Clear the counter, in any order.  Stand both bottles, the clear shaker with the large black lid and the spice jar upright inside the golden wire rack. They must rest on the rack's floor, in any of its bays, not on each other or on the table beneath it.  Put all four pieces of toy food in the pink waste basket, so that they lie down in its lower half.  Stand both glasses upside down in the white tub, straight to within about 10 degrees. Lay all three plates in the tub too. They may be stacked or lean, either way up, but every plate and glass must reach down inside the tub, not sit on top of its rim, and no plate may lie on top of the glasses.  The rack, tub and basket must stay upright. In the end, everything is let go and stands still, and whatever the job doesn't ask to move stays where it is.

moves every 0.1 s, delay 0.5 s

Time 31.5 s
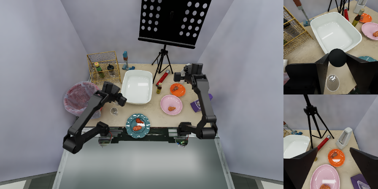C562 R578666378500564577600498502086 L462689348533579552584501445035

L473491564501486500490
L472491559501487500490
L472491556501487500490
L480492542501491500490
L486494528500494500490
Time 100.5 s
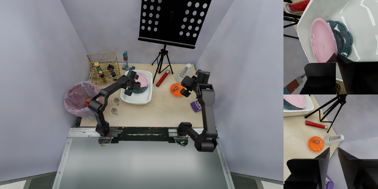C562 R585663362506561579551430549021 L484716384519586547461551423001

L497514494492500504500
L498509496496500502517
L499505497498500501517
L498503497498500501514
hold
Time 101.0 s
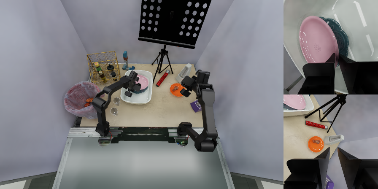C562 R585663362506561579551430549021 L483724382514592536459538417004

hold
L500502499
hold
hold
hold
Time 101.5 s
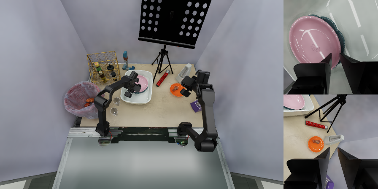C562 R585663362506561579551430549021 L482727381511595530458532415020

hold
R501525503496495494500 L499481500
R502550506492491489500 L500462499
R503562506491489486500 L497447496502500499500
R503561505491489487500 L496446490504501498500
R503560503491489487500 L490449479508501495500
R503560501491488487500 L485454469511501493500
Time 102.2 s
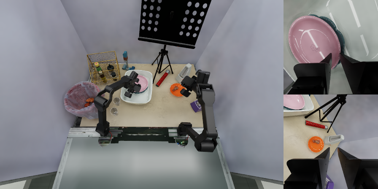C562 R585664362506561579550430550021 L482727381511595530458531415020

R502557500492489488500 L480460460515501491500
R502552499492490490500 L479463455517501489500
R502537499494492493500 L478464453517502489500
R502525498496495495500 L477463452516502489500
R501511500499498497500 L478465455516502490500
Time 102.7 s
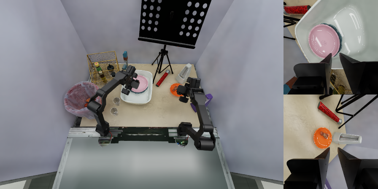C562 R586694364506571570523431569021 L479702375515592536459539418020

R500505500 L480467458515501490500
L485476469511501492500
L489483479507501495500
L495493491503500498500
L499498497
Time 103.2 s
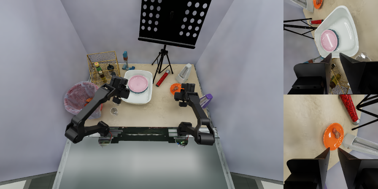C562 R587713363507577563504437577021 L469683353532574560467568434020

hold
hold
hold
R500520500
R500540500
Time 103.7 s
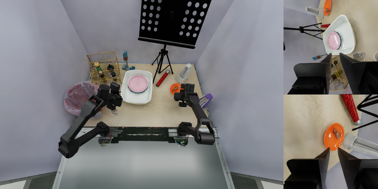C562 R587713363507577563503437577021 L464675342539561569472579445020

R500542506
R501533512
R501524516
R501520517
R501511514
R501504511
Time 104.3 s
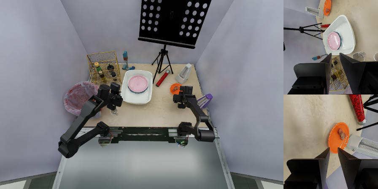C562 R587723363507578563503437578021 L464675342539561569472579445020

R500501505
R500499502
R499500500500499501479
R499500500500499501479
R500500501500500500493
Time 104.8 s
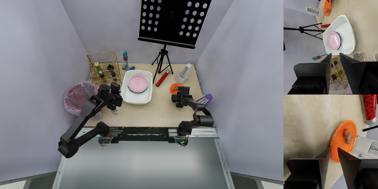C562 R588733370507577563504437577021 L464674342539561569472579445020

hold
hold
hold
hold
hold
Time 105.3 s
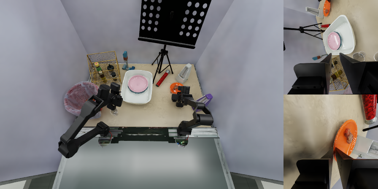C562 R588733371506578563504437577003 L464674342539561569472579445020

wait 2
R500480501
R500460503
R494449503
R488450499499499500500
R473453493499497501500
R462458487499495501500
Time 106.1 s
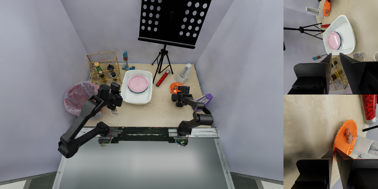C562 R588732371506577563504437577003 L464674342539561569472579445020

R450466486499493501499
R444470488499493501499
R439476496499492501499
R438479504499492501499
R437483510499492500499
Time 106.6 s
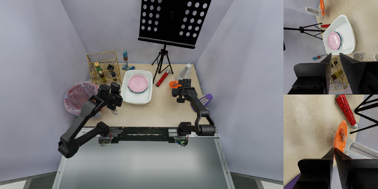C562 R583711371505579562502438579001 L464674342539561569472579445020

R436484512499493500499
R436487515500494500499
R436490517500495500499
R437496520500495500499
R437498522501495501499
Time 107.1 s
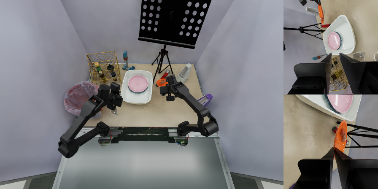C562 R551697369495580560491440580001 L464674342539561569472579445020

R440504522501495501499
R444507521501496500499
R459517516
R473525511
R487525505
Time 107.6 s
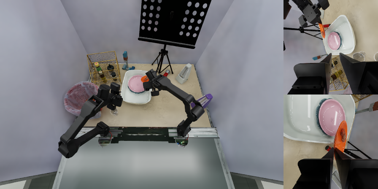C562 R519693377489581558482441579001 L464674342539561569472579445020

R496520502
R500510501
R500503500
hold
R500498501
